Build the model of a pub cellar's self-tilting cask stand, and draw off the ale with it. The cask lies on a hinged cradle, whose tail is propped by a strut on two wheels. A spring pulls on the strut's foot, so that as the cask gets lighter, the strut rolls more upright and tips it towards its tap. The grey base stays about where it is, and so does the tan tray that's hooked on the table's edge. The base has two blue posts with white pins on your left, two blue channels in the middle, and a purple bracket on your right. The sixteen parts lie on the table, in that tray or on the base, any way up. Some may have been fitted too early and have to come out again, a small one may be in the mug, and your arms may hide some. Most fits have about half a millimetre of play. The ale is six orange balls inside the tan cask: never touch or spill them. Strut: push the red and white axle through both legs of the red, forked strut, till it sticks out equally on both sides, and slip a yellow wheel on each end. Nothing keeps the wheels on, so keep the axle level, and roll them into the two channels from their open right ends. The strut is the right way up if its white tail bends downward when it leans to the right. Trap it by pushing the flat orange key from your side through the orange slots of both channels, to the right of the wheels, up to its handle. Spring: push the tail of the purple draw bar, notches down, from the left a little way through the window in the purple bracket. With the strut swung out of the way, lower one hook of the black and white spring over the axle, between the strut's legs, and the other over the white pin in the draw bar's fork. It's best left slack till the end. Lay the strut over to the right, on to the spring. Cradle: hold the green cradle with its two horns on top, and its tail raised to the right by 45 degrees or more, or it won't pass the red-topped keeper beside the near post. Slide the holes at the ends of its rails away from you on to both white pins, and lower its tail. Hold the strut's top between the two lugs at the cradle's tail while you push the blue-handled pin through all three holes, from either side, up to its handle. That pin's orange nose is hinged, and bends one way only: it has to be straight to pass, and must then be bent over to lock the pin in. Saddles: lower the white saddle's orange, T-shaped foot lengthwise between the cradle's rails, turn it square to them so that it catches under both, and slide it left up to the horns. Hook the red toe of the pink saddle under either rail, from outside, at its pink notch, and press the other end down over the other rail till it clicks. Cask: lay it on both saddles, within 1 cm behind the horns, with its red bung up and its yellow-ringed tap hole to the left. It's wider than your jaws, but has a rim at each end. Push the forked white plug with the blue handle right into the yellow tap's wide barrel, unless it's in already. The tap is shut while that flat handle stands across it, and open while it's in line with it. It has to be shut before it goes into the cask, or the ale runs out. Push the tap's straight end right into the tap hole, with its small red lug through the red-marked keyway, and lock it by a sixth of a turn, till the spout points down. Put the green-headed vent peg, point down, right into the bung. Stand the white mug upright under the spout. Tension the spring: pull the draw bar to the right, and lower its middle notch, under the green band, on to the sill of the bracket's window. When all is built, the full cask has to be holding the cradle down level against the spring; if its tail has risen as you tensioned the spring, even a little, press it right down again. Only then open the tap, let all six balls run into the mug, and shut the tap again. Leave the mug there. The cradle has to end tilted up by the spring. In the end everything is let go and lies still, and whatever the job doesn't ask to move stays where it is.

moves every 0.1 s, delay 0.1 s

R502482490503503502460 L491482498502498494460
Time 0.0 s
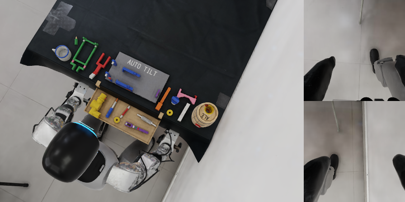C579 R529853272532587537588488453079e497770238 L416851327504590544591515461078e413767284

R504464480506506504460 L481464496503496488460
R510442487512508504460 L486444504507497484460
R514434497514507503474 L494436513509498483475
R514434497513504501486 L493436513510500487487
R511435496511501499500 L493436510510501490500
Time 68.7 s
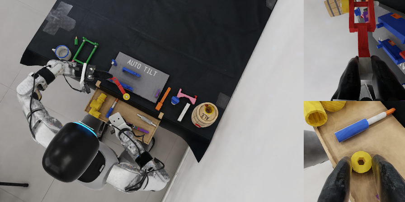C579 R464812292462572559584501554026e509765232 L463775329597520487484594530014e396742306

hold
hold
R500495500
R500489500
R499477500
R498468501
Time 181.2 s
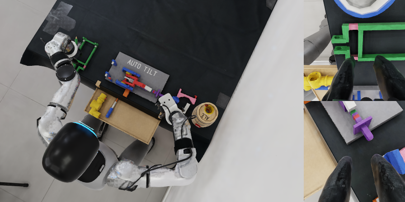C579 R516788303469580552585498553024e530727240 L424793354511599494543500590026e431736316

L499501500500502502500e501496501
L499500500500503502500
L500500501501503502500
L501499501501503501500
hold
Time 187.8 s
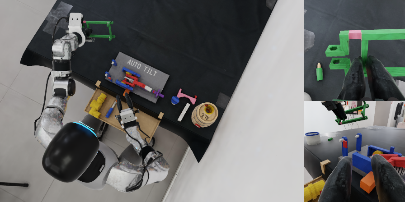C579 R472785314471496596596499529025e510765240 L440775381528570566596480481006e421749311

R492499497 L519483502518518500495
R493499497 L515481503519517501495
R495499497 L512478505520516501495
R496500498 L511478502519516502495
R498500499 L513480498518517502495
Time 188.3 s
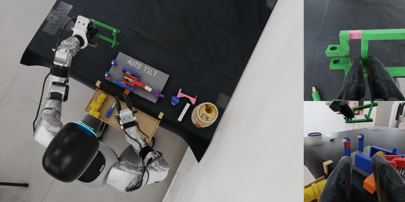C579 R470784314469495595595499531025e510765240 L446772381543556570588493452006e415752308

L513482495516516502495
L510483496515514501495
L508484497513511501495
L503485500509507500495
L501485501508505499495
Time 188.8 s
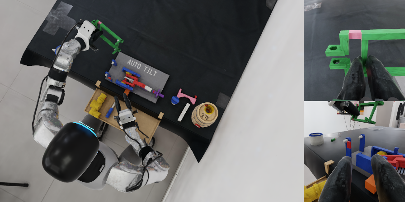C579 R470784314469495595595500531025e510765240 L452769378556548568575505434007e411753306

L499485502508503499495
L498485502509503500495
L498484502509503500495
L498484503509504500495
L499484503508504499495
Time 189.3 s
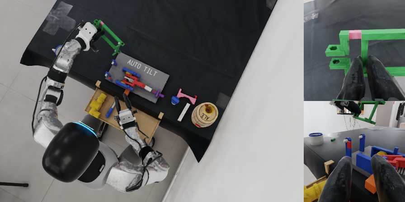C579 R470784314469495595595500531025e510765240 L454767377560544567570513429007e409753306

L497487503506502499495
L495490503504499498495
L494490504503498498495
L493490504503498498495
L494489504503498498495
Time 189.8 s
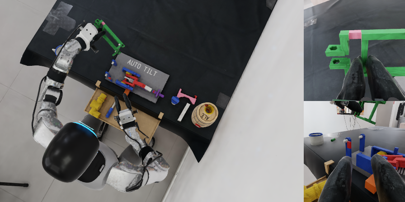C579 R470784314469495595595500531025e510765240 L455767377562543566567515428007e409753306

L494489504503498498495
L495491504503498498495
L496495502
L498497501
hold
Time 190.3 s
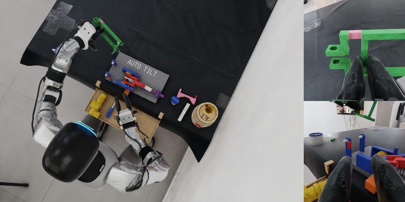C579 R470784314469495595595500531025e510765240 L453764378561540568569516429007e408753305

hold
L504496497505506502495
L508492494510512504495
L513491489514517507495
L515493486514518507495
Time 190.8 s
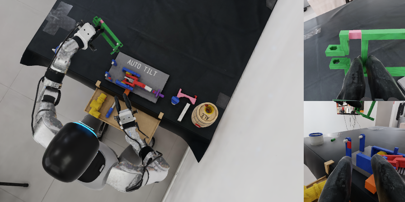C579 R470784314469495595595500531025e510765240 L455761377567535566560526425007e407753305

L514493485514518508495
L514490486515517507495
L514488488516517507495
L513487488517516507495
L511489487516516507495
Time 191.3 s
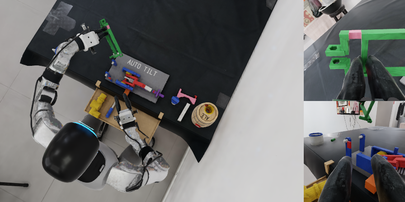C579 R470784314469495595595500531025e510765240 L461757371578530555537549421007e404751305

L511490484515517507495
L510492483514517507495
L510493483515517507495
L510492484516516507495
L510492485516516507495
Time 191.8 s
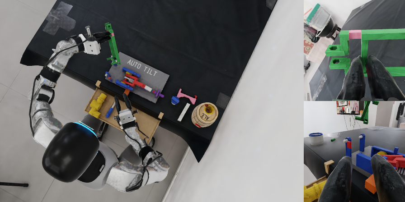C579 R470784314469495595595500531025e510765240 L465753364587527541511570430007e403749306

L509492485516516507495
L508494485515516507495
L506497484515516508495
L505498483514516508495
L505499482514517508495
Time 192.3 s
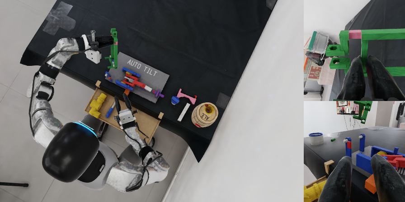C579 R470784314469495595595500531025e510765240 L469750357592530526487585449007e403746308

L505499482514517507495
L506501482514517507495
L506501482514516507495
L504503482513517507495
L501504482512517508495
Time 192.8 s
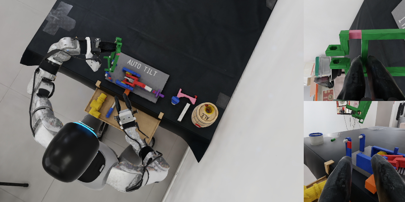C579 R470784314469495595595500531025e510765240 L472750349593536509467591475007e405743311

L500506481511518508495
L500507480510518508495
L502510479510518508495
L503512479509519508495
L503514480508518507495
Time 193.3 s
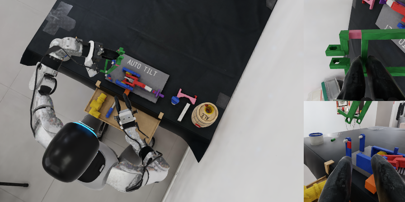C579 R470784314469495595595500531025e510765240 L473753340587548491452588503007e408739313

L501514483506516507495
L500513486504513506495
L500510489503510504495
L500509491502508503495
L500506493501506503495
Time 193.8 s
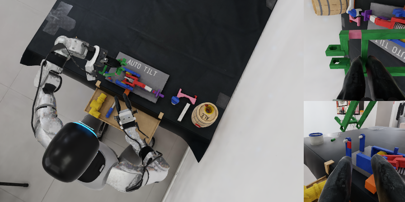C579 R470784314469495595595500531025e510765240 L473758334579557478446582521007e412738315

L501503495501505502495
L501503495500504501495
L501504496500504501495
L501503496500504501495
L501502496500503501495e501494502
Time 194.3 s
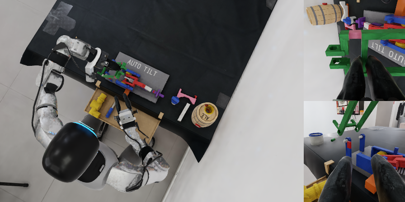C579 R470784314469495595595500531025e510765240 L472760332575561474445579527007e414737316

L501501497e499495501
hold
L503498500
L503497501
L503497501
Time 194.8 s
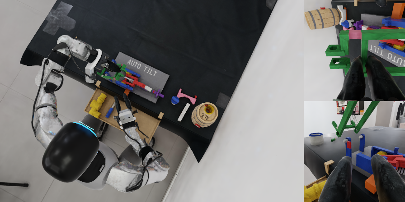C579 R470784314469495595595500531025e510765240 L472761331574562473445578529007e414736316

L502498500
L502498500
L501498499
hold
hold
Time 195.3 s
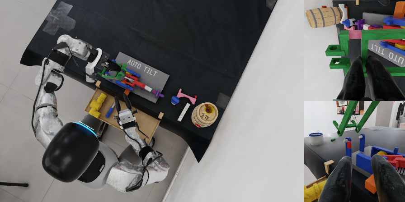C579 R470784314469495595595500531025e510765240 L473760331574561473445579527007e414736316

hold
hold
L500506501
L500509501
L499511502
L498508502
